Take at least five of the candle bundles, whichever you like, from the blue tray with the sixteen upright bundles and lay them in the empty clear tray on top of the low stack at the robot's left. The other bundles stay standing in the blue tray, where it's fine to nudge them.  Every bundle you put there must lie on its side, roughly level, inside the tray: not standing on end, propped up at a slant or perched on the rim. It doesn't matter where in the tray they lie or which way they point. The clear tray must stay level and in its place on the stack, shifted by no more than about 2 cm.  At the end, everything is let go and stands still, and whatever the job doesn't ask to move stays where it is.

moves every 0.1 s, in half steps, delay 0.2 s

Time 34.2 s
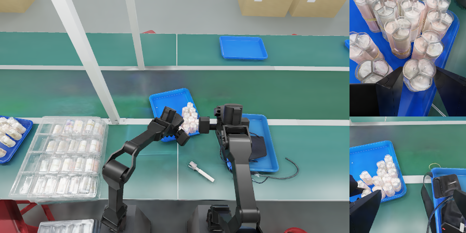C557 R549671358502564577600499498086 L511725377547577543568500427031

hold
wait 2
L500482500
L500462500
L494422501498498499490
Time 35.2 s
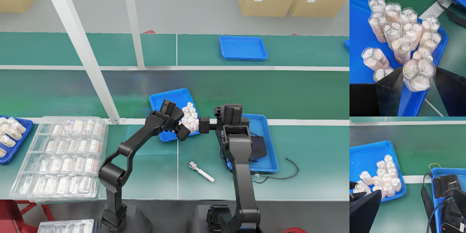C557 R549671358502564577600499498086 L509710377546578543571496430031

L369464495463416461490
L369474488464414457490
L367480487463410454490
L367484484467406452490
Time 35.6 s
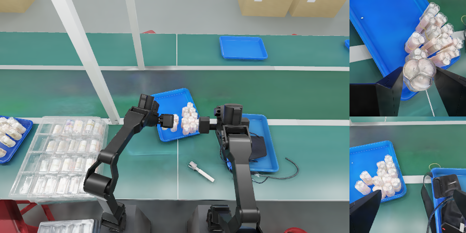C557 R549671358502564577600499498086 L488702377540579547591469474031

L368486482469404453490
L369492481471404450490
L367492480474402449490
L368494478478400447490
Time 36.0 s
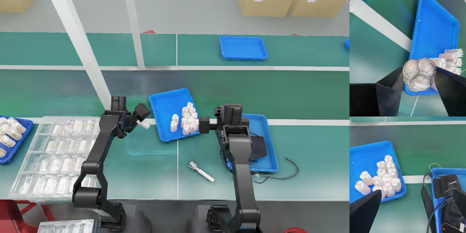C557 R549671358502564577600499498086 L458698373530579553566442548031

L370496476480400446490
L370500472485402447490
L368500471486402448490
L368500468491402448490
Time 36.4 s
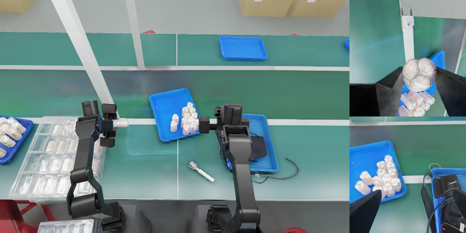C557 R549671358502564577600499498086 L432698368519579558496441581031

L370502465494404451490
L373510457496406452490
L373512452500408452490
L381520448504412454490
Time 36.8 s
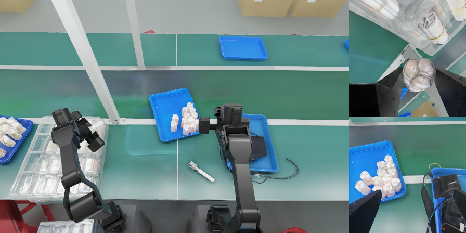C557 R549671358502564577600499498086 L406699361505579561429460558031

L392530446504418457490
L430542461504444472490
L460552476503468485490
L488544492501490496490
